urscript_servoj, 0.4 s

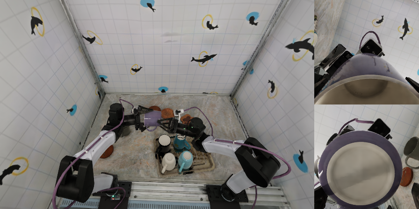R joints 40 91 41 55 -37 71, 271 53 259, 23 97 7, 38 -3 -93, 95. L joints -10 74 43 17 66 -98, 299 103 273, 26 -96 -10, 37 0 93, 86. Camera -124 46 864, 66 3 -75, 4 -100 -1
servoj([0.6952, 1.5903, 0.7122, 0.9615, -0.6435, 1.2437]) # right
rq_move(1) # right
servoj([-0.1721, 1.2916, 0.7548, 0.2894, 1.1518, -1.7056]) # left
rq_move(27) # left

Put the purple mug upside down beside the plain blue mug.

servoj([0.7160, 1.7025, 0.9136, 0.8868, -0.5850, 1.2150]) # right
rq_move(0) # right
servoj([-0.1721, 1.2916, 0.7548, 0.2894, 1.1513, -1.7068]) # left
rq_move(136) # left
